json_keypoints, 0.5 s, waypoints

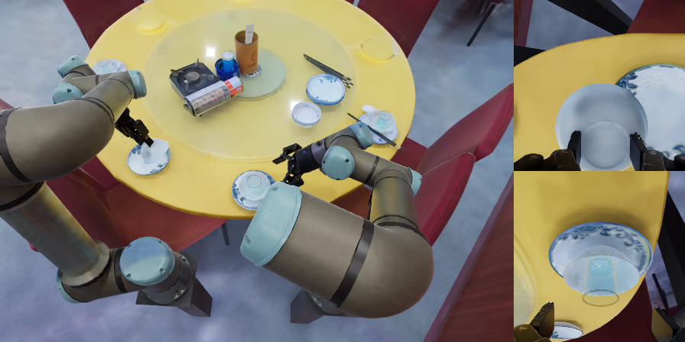R 318 -65 134, -2 71 -71, -100 -3 1, 87. L 424 387 132, -19 -46 -87, 33 80 -50, 47. Camera -181 -21 979, 52 2 -86, 5 -100 1
{"right": {"points": [320.9, -149.9, 218.8, 371.7, -63.8, 133.7, 264.7, -66.5, 134.3]}, "left": {"points": [446.9, 442.4, 236.3, 435.1, 413.9, 115.6, 413.0, 360.1, 149.1]}}

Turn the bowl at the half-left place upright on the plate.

{"right": {"points": [319.7, -150.5, 218.9, 371.1, -63.4, 134.9, 263.7, -66.3, 134.9]}, "left": {"points": [451.7, 445.9, 233.9, 418.7, 364.2, 151.2, 412.4, 348.9, 173.5]}}
